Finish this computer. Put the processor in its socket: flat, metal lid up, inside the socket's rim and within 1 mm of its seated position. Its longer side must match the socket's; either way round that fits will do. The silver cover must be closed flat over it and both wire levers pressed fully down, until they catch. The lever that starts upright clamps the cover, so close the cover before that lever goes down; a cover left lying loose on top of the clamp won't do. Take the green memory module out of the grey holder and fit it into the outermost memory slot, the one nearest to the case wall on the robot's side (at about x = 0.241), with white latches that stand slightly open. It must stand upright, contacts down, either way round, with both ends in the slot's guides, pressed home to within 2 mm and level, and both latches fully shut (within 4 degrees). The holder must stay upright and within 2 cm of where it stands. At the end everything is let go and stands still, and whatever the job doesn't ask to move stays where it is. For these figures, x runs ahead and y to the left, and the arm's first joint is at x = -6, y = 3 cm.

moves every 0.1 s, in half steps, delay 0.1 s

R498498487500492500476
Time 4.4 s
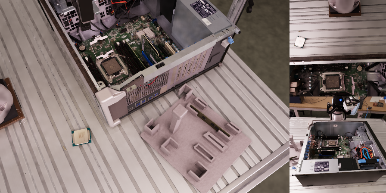C563 R458605354489599493449500586088

R497496476503484499476
R493492444503466499476
R490490416505450498490
R486492384508432497491
R483494360511418497500
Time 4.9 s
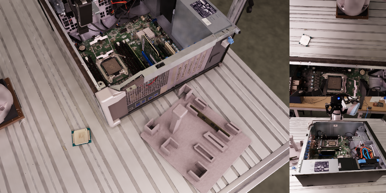C563 R458604348491599493439499579064

R480496345511410497500
R477498337513404498500
R475500331511402497500
R474502329511400497500
R475512324512400495500
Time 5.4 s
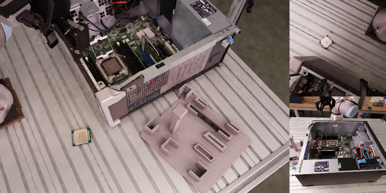C563 R455604325494600496411497545064

R475522322510396494500
R478560331510402494500
R481596339508406493500
R487638374505424494500
R494670409505444496500
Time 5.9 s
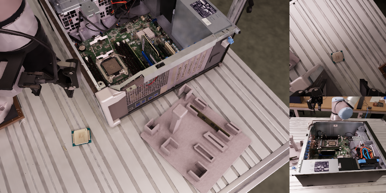C563 R452609302498600499400498499064

R498676447502466496500
R501674476501482498500
R504652493501492498500
R504632502
R503600504
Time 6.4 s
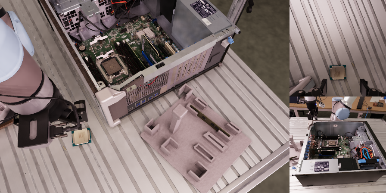C563 R452634293500600500402500480064

R503576504
R501548503
R501528503
R501516503
R501508503
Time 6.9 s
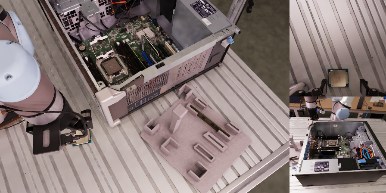C563 R453645293500600500402500480064

R501504503
hold
hold
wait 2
R505516503500498500500
R510534507500496500500
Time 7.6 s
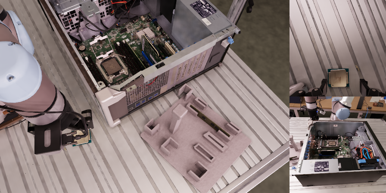C563 R453646293500600500402500480064

R513554509500494500500
R516568513500494500500
R512566511
R508560506
R504542505
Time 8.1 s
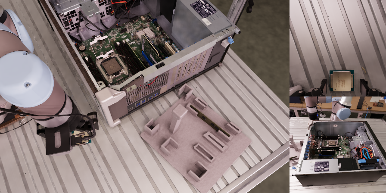C563 R455653295500600500403500477064

R502526501
R500514500
R500506500
hold
hold
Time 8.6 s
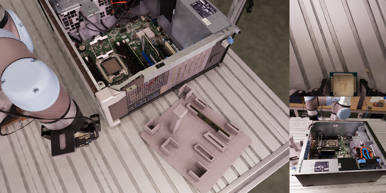C563 R455657295500600500403500477064

hold
hold
R500500500500500500460
R500500500500500500460
R500500500500500500460
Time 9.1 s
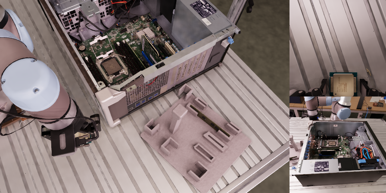C563 R455657295500600500403500477064

hold
R500500500500500500460
R500500500500500500460
R500500500500500500460
hold
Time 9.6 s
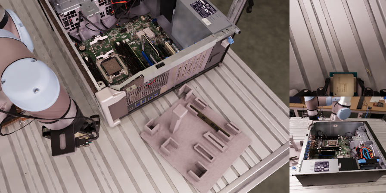C563 R455657295500600500403500477052

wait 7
R498482499
R496464498
R494420495500504500490
R493382492500510500490
R489344490500518500490
R485314490500524500490
R486296497500532500490
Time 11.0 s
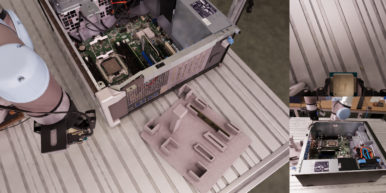C563 R454645294500600501402500480052

R487286504498538499490
R499296540498554499490
R511308574498568499490
R530350620500582500490
R546390653500592500490
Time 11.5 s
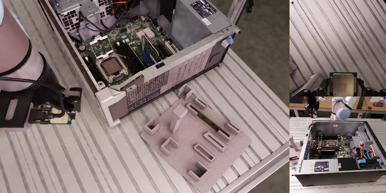C563 R454615297500600500400500504052

R559430677500596500490
R566460693500600500490
R571486702500600500490
R575502711500604500460
R575540706500600500460
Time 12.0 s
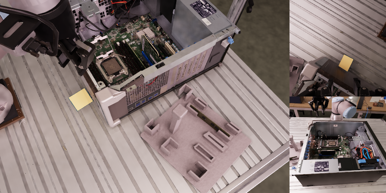C563 R463605324500600501415500552036

R572574700500596500464
R500500500500500500470
R500500500500500500475
R485482460500482500482
R481478454500478500500
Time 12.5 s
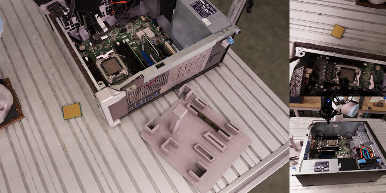C563 R469609339500600501432500573001

R486484470500484500500
R492492485500492500500
R495496493
R497498496
hold
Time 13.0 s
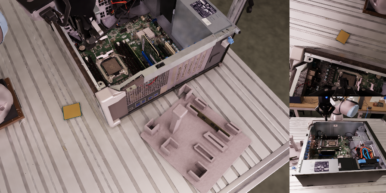C563 R467607335500600500426500567000

hold
hold
hold
R492498489507496499540
R483498477512490499540
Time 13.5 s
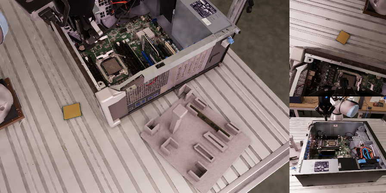C563 R467607335500600501426499567000

R459494449526476498540
R440492426539464495540
R422494403552450491540
R409498389561440487534
R412518391567434483524
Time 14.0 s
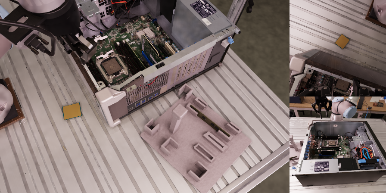C563 R460606326499599515417491556041

R418536394574430480523
R433570408579424478509
R447600420583422476500
R463632438585420475500
R473654452586422473500
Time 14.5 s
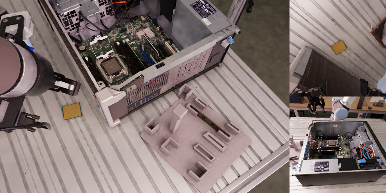C563 R450613312494588547403483520064

R483660473577432477500
R489662487567442481500
R493646501553454485500
R495628509540464489500
R496600512529474492500
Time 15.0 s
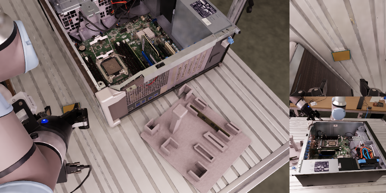C563 R448638307481565574402495479064

R496576512521480495500
R498548508513488498500
R497530505508492497500
R499516502
R500508500
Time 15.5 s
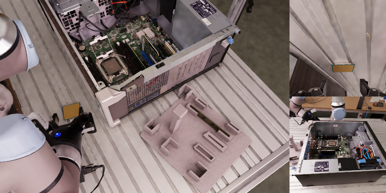C563 R447646309477559578404499472064

R500504500
hold
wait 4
R498510508
R494520520
R491530531
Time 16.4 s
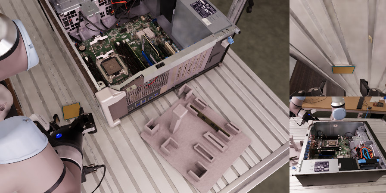C563 R447647309476558578404500471064

R488538541
R489538539
R488536536
R491530529
R492526523
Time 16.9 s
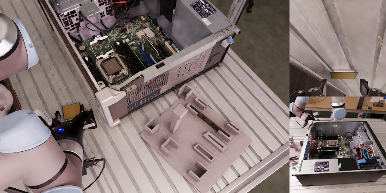C563 R446652314476558578404500470064

R495518518
R496510512
R498506508
R498502504
hold
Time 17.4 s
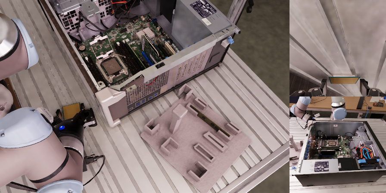C563 R445655316476558578404500470064

hold
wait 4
R500500500500500500460
R500500500500500500460
R500500500500500500460
hold
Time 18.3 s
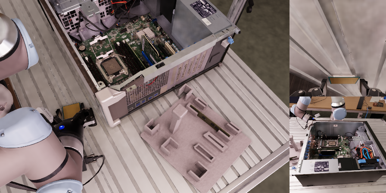C563 R445655316476558578404500471052

R500500500500500500460
R500500500500500500460
R500500500500500500460
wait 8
R501494498
R502488496
R502484496
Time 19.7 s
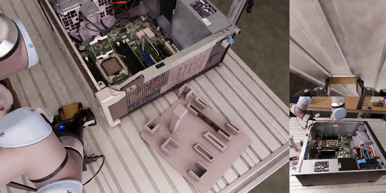C563 R445655316476558578404500471052

R504482493
R503486495
R503490495
R500494496
R500496496
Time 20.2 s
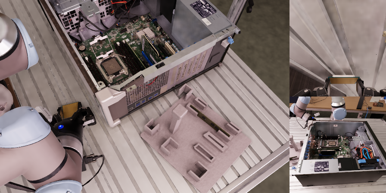C563 R445653316476558578404500471052

hold
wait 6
R499488497
R499474493
R499460481494506511490
R498448470492512520490
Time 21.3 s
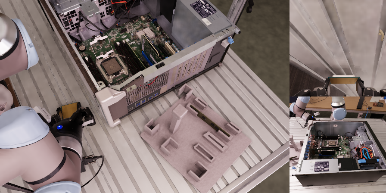C563 R445651315476558578404500471052

R498456461484522539490
R496466455478532556490
R494474443467548580490
R492482433457560599490
R492484421446572616490
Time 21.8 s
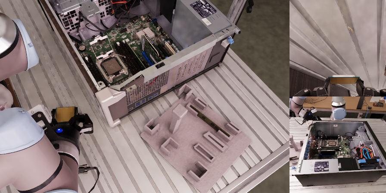C563 R445645309473560576404476485052

R491486414440580627490
R493486410433586632490
R494488409430588635490
R497492410423590634490
R501494412421590635490
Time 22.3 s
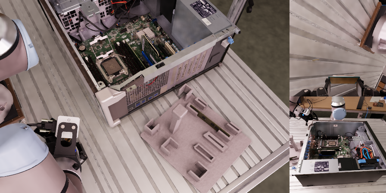C563 R443643296463562570441426534052

R507502418414592634490
R514506422410592633490
R517512428410590629490
R521516434410586625490
R522516441415578611490
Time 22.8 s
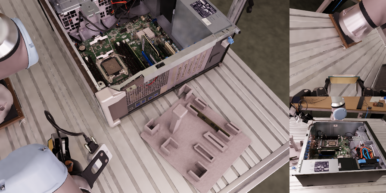C563 R444643285452561563514435574052

R521516448420570601490
R518520457431558584490
R514522464443548570490
R510534476459534548490
R507544483471524534490
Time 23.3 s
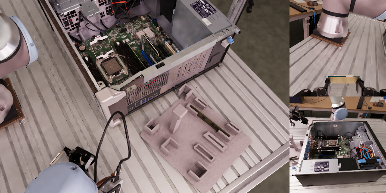C563 R447645277443559558563485577052

R505548491483514520490
R503548495490508511490
R501540498495504506490
R500532500
R499522502
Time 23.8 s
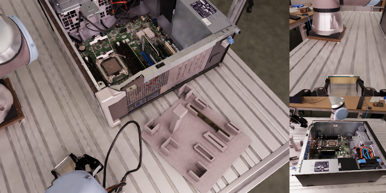C563 R448652275441558557570500572052

R498514504
R498508504
R498506504
R499504502
hold
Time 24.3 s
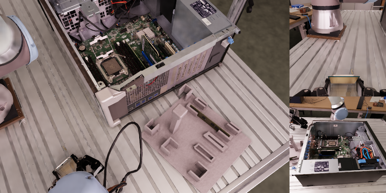C563 R448653275441558557570500572052

hold
hold
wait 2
R500498500501500498514
R500498500501500498513
R500498500501500498513
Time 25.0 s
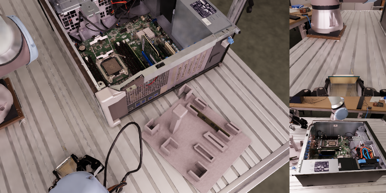C563 R448654275441558557570500572052

R500498500500500500513
R500498500500500500508
hold
hold
hold
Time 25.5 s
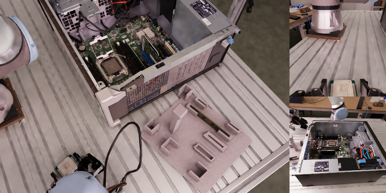C563 R448653275441558557569500572064

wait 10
R500496500494500495500
R500490500489500490500
R501484498484500483500
R500480500480500478500
R503480499477500475500
R503482499475498474500
R503486499474498473500
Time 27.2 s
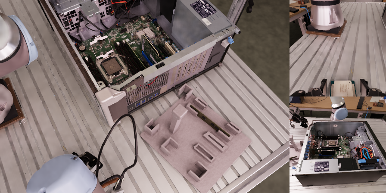C563 R448651275446567551569500572064

R503490499474498473500
R504496497473498470500
R504500497469498468500
R505504496460498456500
R505506494449498446500
